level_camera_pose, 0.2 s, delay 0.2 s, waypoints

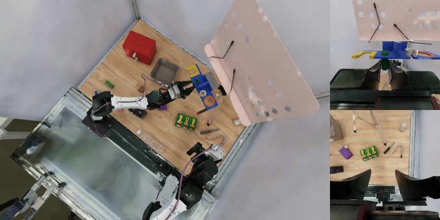R 195 799 -82, 44 67 60, 81 1 -59, 76. L 155 722 245, 81 -46 37, 42 1 -91, 19. Camera 1087, 1 99 15, 100 -1 0
R549700230544567560581501441076 L539681311581454537542501409019

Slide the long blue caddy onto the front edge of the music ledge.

R549700230544567560580500441076 L539680310581453535540500408000
